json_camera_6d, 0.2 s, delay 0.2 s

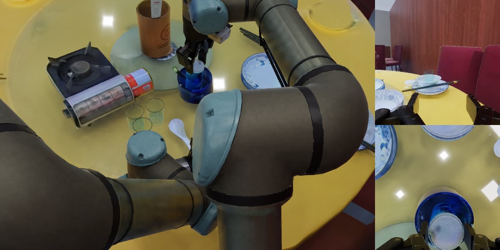R 23 -168 1050, -2 60 80, -65 60 -47, 50. L 156 68 895, 92 -24 31, 37 75 -55, 68. Camera 881, 2 -60 -80
{"right": {"position": [0.023, -0.168, 1.050], "rotation": [0.763, 0.528, -0.372, -0.645, 0.603, -0.469], "gripper": 0.050}, "left": {"position": [0.156, 0.068, 0.895], "rotation": [0.101, -0.618, -0.780, 0.375, 0.749, -0.546], "gripper": 0.068}}

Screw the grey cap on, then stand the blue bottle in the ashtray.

{"right": {"position": [0.023, -0.171, 1.047], "rotation": [0.764, 0.528, -0.373, -0.645, 0.602, -0.470], "gripper": 0.070}, "left": {"position": [0.156, 0.067, 0.895], "rotation": [0.100, -0.618, -0.780, 0.375, 0.750, -0.545], "gripper": 0.068}}
